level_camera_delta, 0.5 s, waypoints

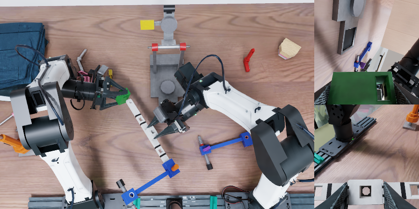R -11 750 183, -80 34 -49, -53 -1 85, 34. L -115 784 306, 93 36 -1, 35 -91 22, 54. Camera 891, 0 94 33, 100 0 0

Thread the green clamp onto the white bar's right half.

R501503498499500499466 L509487487505502502490
